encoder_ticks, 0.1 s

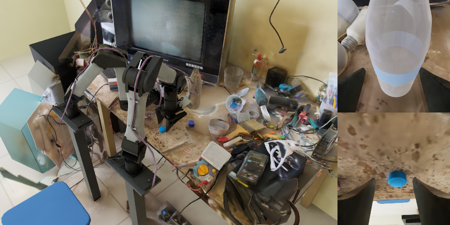R joints 17 104 61 -47 0 27, 259 -131 23, 1 1 -100, -17 -98 -1, 60. L joints -43 131 43 81 -54 -6, 411 36 31, 98 20 -7, 20 -98 1, 86. Camera -392 -822 894, 54 55 -64, 71 -70 0
2246,3229,2747,1516,2045,2360,60,1563,3537,2538,2967,1436,1978,86

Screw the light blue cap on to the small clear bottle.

2247,3227,2724,1520,2048,2356,60,1562,3541,2542,2970,1450,1988,87
